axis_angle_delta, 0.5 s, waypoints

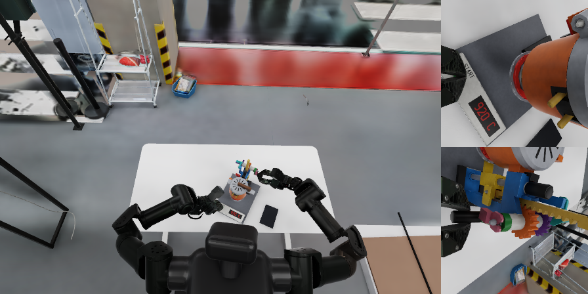R 540 -194 166, 52 59 -61, 85 -43 30, 17. L 395 22 68, 32 -47 -82, -83 -56 0, 0. Camera -109 45 1399, 56 -1 -83, 2 -100 2

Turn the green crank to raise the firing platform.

right position: -1.8 1.0 0.1; rotation: 0.56 0.38 0.74 0.7; gripper: 0.0
left position: 0.0 0.0 0.0
